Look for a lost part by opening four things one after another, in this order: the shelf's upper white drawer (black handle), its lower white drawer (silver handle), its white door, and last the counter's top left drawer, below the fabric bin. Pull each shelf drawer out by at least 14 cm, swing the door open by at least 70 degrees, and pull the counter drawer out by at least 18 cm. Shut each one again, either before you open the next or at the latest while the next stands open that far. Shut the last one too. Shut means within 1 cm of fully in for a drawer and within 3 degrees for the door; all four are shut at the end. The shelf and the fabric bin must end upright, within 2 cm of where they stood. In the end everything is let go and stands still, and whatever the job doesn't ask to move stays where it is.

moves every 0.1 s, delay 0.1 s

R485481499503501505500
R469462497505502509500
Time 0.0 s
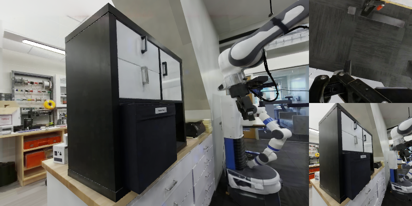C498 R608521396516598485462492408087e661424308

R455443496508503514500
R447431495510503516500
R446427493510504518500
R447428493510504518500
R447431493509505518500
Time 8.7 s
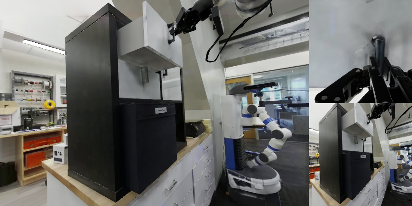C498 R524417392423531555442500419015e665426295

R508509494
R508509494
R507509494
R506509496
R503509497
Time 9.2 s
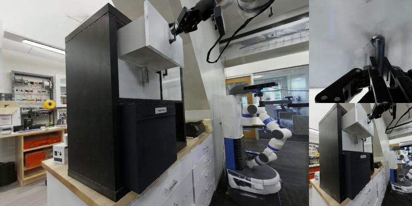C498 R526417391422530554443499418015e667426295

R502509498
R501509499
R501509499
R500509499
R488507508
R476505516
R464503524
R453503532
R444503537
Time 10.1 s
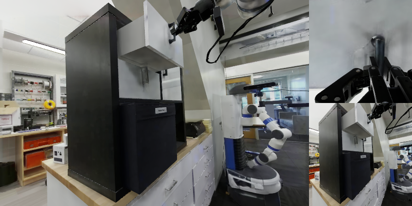C498 R524417392421530554443499418015e665426296

R441503540
R439503541
R439503541
R441503540
R442503540
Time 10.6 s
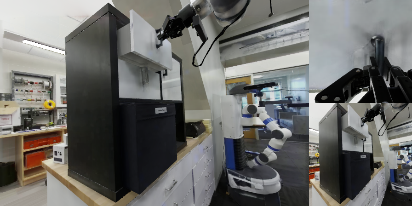C498 R509417402421531553444499417015e651424306

R442503539
R449503535
R455503531
R465503524
R473504518
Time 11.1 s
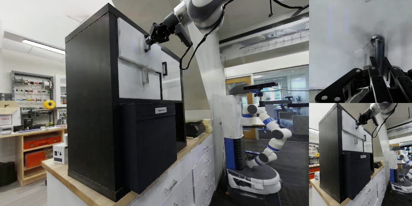C498 R495417411421530553444499417015e638426316

R481504514
R486504510
R493504505
R499504501
R502504500499501499540
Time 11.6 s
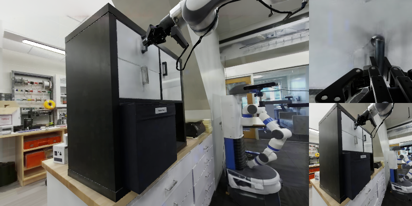C498 R492417413420530553444499417015e635427318

R504504498499501499540
R510517493498501495540
R516529489497500492540
R517529488497500492540
R516535488497500492540
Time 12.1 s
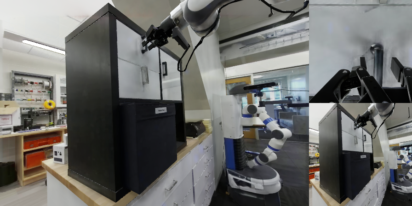C498 R494422412422534552445500417050e636426317

R514541489497500492532
R511537491498500493523
R508541493498500493513
R506542494499499493500
R505536495499500494500
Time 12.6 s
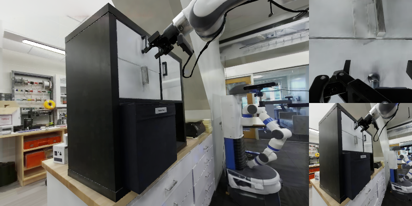C498 R497436409425542550445502416087e639425315

R501537497499499494500
R498539498499499494500
R497533499499500495500
R491534503499499494500
R485535507499499494500
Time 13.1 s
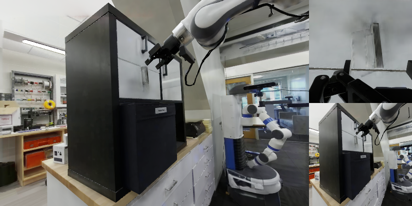C498 R498451407428550548446504416087e639426315

R482528511499499494500
R480522513499500494500
R482510511499500496500
R485500509
R488496507
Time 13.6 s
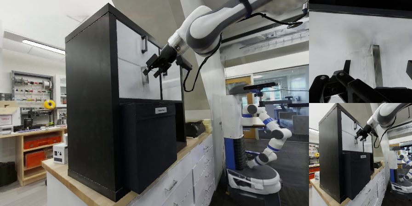C498 R495461409431556546448506415087e635427318

R490495506
R491496505
R491497505
R492497505500500500460
R494499505500501500460
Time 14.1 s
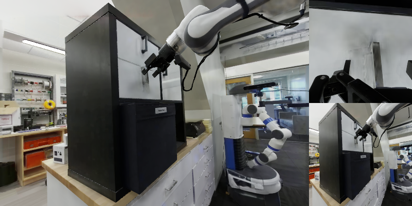C498 R493460410431556546448506415085e634427319

R497499504500501500460
R500500502500501500460
R502500501500501500460
R503499500500501500460
R503499500500500500460
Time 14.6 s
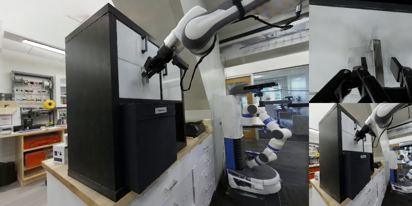C498 R491460411432556547448507415038e632428320

R503500499500500500467
R502500499500500500477
R502500499500500500486
R502500499500500500486
R502500499500500500486
R502500499
R502500499
R502500499
R502500499
R514503491
R526507483
R536510476
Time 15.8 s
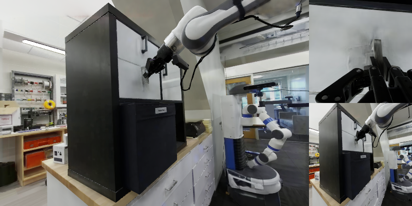C498 R492460411432556547447507415014e633427319

R545510470
R550510466
R550510467
R551510466
R550510466
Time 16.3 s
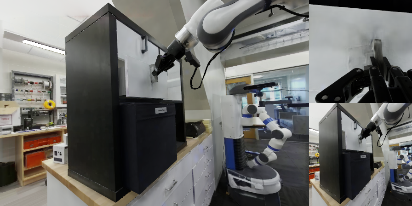C498 R504460402432556547447508415014e644425311

R547510468
R537510475
R532510478
R527510482
R523510484
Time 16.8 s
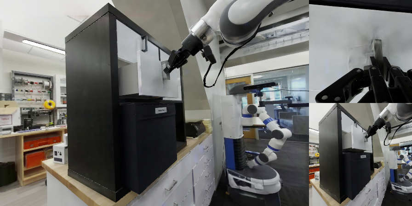C498 R517460394432556548447508416014e656424302

R521510486
R518510488
R516510489
R514510490
R513510491
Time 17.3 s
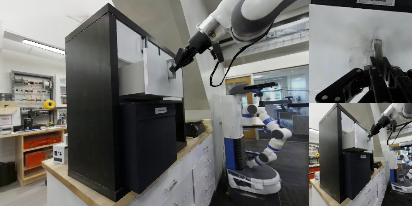C498 R522460390432556548447508416014e662425298

R513510491
R512510492
R509510493
R507510495
R505510496
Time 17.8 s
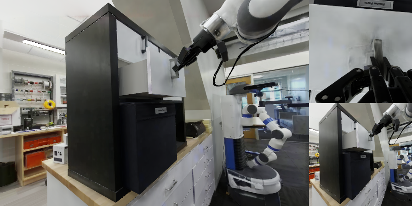C498 R525459388432555549447509416014e665425296

R504510497
R503510497
R503510497
R503510498
R502510498
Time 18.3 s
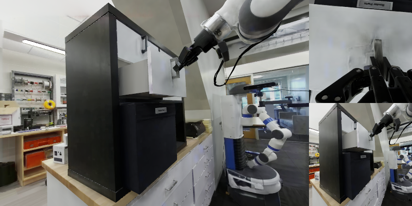C498 R526459388432555549447508416014e665425296

R502510498
R502510498
R490508507
R477506515
R465503523
R465503523
R456503529
R451503533
R446503536
R442503539
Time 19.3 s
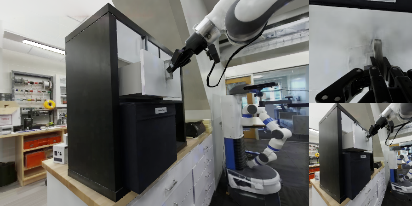C498 R518460393432556548447508416014e657424301

R439503541
R439503541
R439503541
R440503541
R447503536
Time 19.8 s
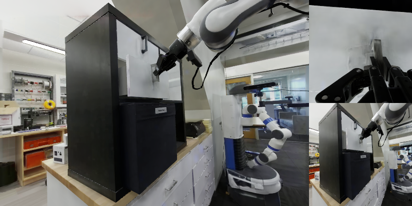C498 R503460403432556547447506415014e643425312

R454503531
R464503524
R472503519
R479503514
R484503511
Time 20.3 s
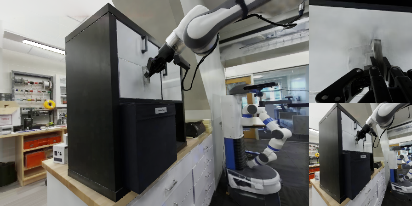C498 R493460410432556547447506415014e633427319

R492503506
R498503502
R500503500500500500540
R502503499500500500540
R517500497500500501540
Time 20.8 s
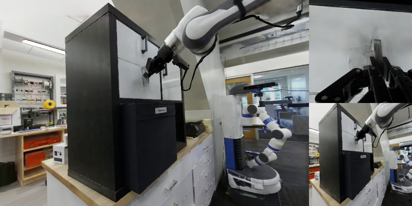C498 R492460411432556547447506415020e633427319

R531495496501501502540
R533493496501500503540
R538487504502500503540
R540485511502500503533
R542482518503500504524
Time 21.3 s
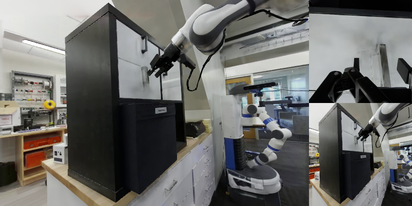C498 R501459411432556547446505416068e639426316

R540481524503500504515
R537481527503500504505
R533481528503500503500
R528481529503499503500
R525481530502499503500
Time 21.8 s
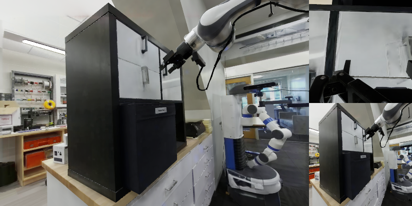C498 R516452421431553549444504417087e645424313

R523480532502499502500
R520478535502499502500
R516476538502498502500
R512475540502498503500
R505475544502499503500
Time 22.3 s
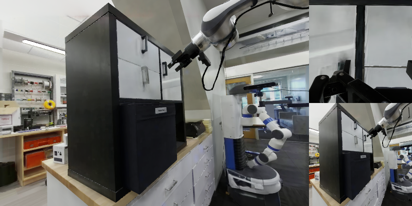C498 R528446433430550551442502418087e647424314

R498477549503499503500
R492478552503500503500
R479482551503500504500
R469485550504501504500
R465490541504500503500
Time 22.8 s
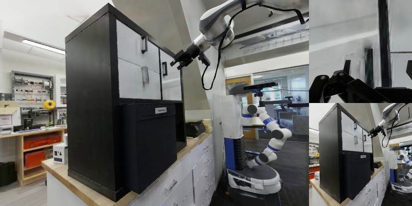C498 R532439448428546552441499419087e643426320

R465493534504500502500
R473494524504500501500
R482493518504500501500
R488493513503500501500
R492492511503500501500
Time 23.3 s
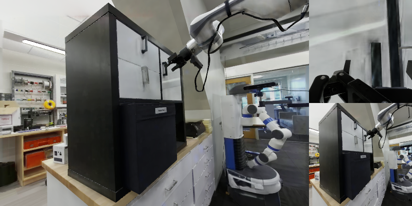C498 R524439455427544553441499419087e634428326

R493493510503499500460
R494494510503499500460
R494497508502499500460
R494500505501500499460
R495500502501500499460
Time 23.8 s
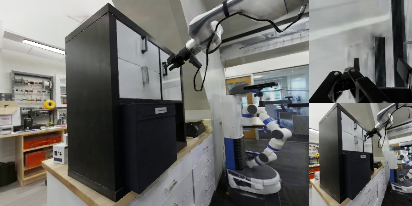C498 R523437457427542553441500419058e633429327

R497500500500500500460
R500499499500500500460
R502499499500500500467
R503500499500500500477
R504500500500500500481
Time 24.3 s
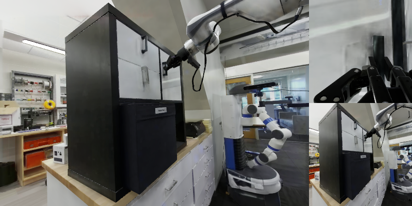C498 R521437457427542553442501419019e632430328

R504500500500500500481
R504500500500500500481
R504500500
R504500500
R504500500
R504500500
R517503493500498500490
R529506486500496500490
R541510479500494500490
R538510481500495500490
R544510481499495500490
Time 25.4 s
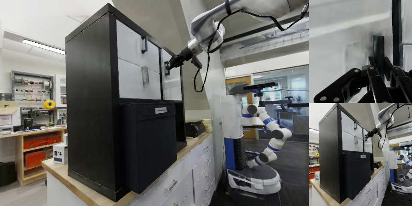C498 R526437455424541550446501416019e636428326

R548510481499495500490
R552510481499494500490
R542510485499496500490
R544510488499496500490
R545510490499495500490
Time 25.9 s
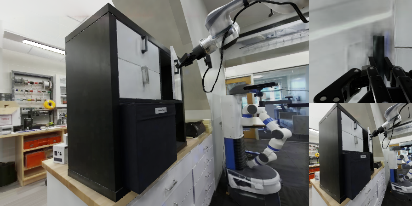C498 R541437449419540543453501412019e647425319

R549510490499494500490
R540510492499496499490
R542510495499497499490
R543510497499496499490
R546510498499494500490
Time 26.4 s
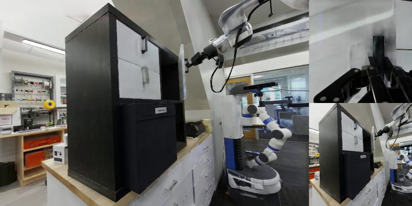C498 R556437447416540537461501408019e655424315

R536510498499496500490
R538510501499496500490
R538510503499496499490
R542510504499494499490
R532510503498495499490
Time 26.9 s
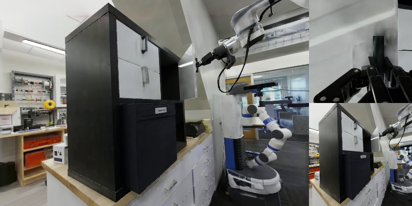C498 R571437448413538531467502405019e660425314

R532510505498494499490
R532509507498493499490
R535509509498491498490
R526509506498493498490
R527509508498492497490
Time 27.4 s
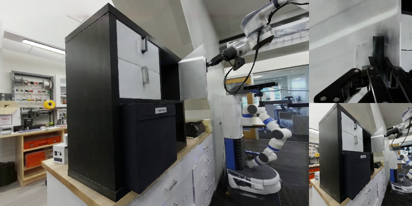C498 R585437451411536526473502404019e662425316

R528509511497491497490
R534509514497490497490
R528509511497492497490
R530509515497492497490
R531509518497492496490
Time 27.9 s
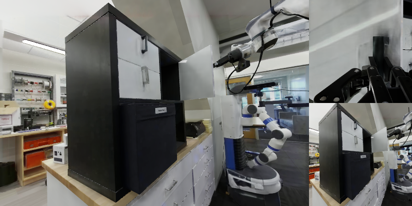C498 R597437457408535518481502402019e655426325

R535509521497491496490
R530509519497493495490
R527510519497494495490
R523510517497494495490
R522510517497495495490
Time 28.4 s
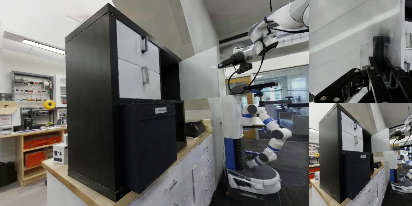C498 R607437463406534510490503401018e648431339

R521510517497496495490
R519510515497497495490
R516510513497497495490
R514510512496498496490
R513510511496498496490
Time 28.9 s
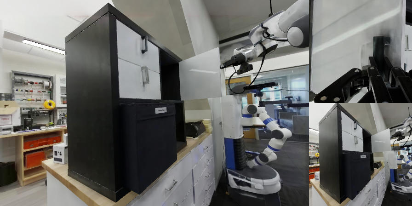C498 R612437467406534506495504400018e647437350

R513510511495498497490
R513510511495499497490
R511510509495499497490
R509510507495500497490
R507510505495501497490
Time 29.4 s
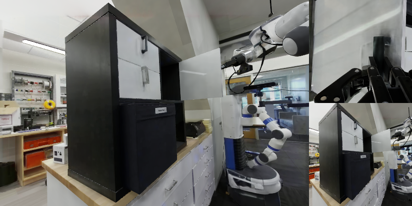C498 R614437469406535504498505400018e648440355

R506510504495501497490
R506510504495501497490
R506510504495501497490
R505510503495501498490
R504510502495500498490
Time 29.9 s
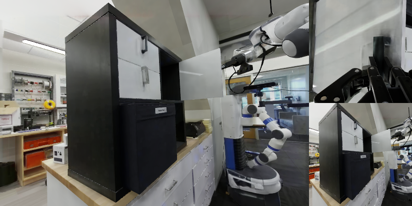C498 R615437470407536504497504400018e649441356

R503510501496500498490
R503510501496500498490
R503510500496500498490
R502510500496500499490
R491508490496503498490
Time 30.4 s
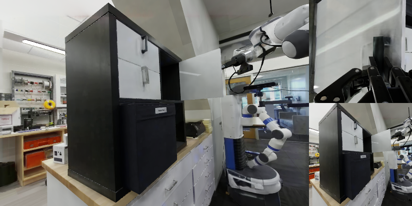C498 R615437471407536504497504400018e649441356

R481506480496505498490
R470504470496507498490
R470503470496507499490
R462503467497507502490
R456503465497507504490
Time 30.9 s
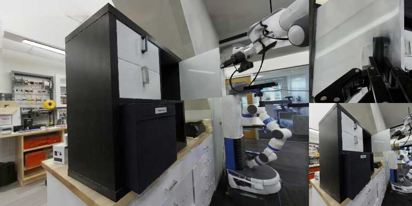C498 R611437467410542510491503400018e647435347

R449503461497507505490
R454503465497505505490
R448503465498504505490
R443503465498504505490
R438503465498506504490
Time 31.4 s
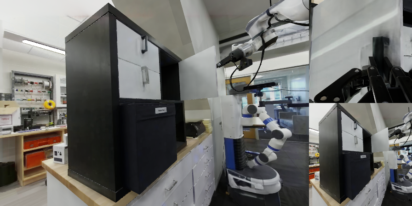C498 R602437459411542518481503402018e652427329

R445502470499504504490
R443503473499505503490
R442503476499506503490
R439503477499508502490
R448503482500507501490
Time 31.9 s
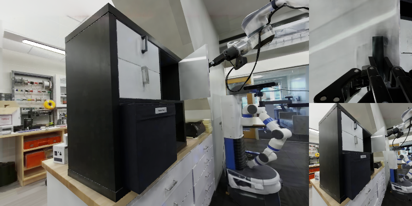C498 R587437452411540523475501403019e659425318

R448503485500508500490
R448503488500508500490
R445503490500510500490
R454503492500508500490
R453503495500509500490
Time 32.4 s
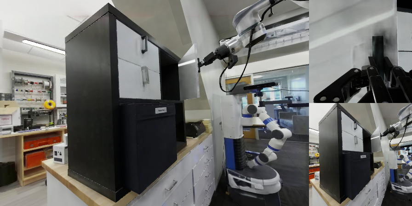C498 R571437447413540530468500405019e660425314

R453503497500509499490
R448503499500510499490
R455503500500508499490
R453503503501508499490
R450503505500508499490
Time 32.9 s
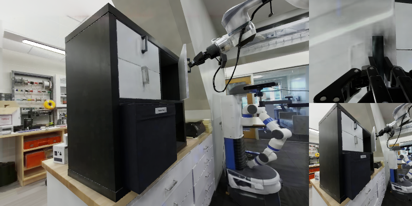C498 R557437447416540537459500409019e656424315

R445504508500509498490
R452503507500507498490
R450503511501508498490
R449504514501508498490
R445503517501510499490
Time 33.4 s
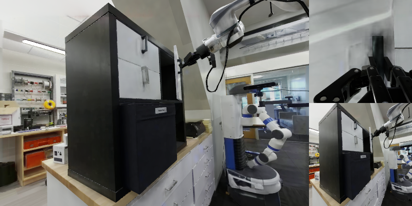C498 R543437448420541543452499412019e648425318

R454503515501508499490
R453503518501508499490
R453504520501508499490
R457504520501508499490
R461503520502508499490
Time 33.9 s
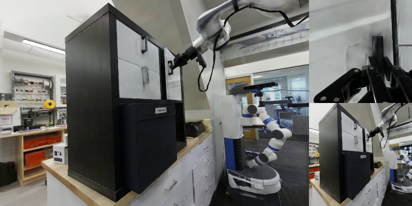C498 R529437453424543549446499416019e639427324

R470503516502506499490
R477504513502505500490
R485504509502504500490
R489504506502503500490
R497504501502502500490
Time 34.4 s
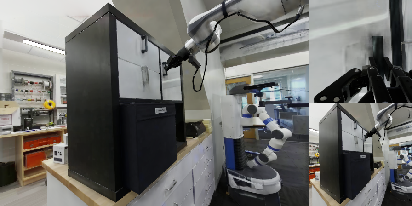C498 R522437457426543552442499418019e632430328

R503504498
R505504497502501500540
R507504495502500500540
R519508487497499500540
R527513476491496501540
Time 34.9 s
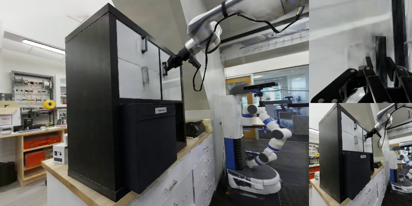C498 R523437458426543552442499419032e632430328

R523513473491495501540
R525519466489494501540
R524526461487494501531
R525533458485494501521
R524540458484494501512
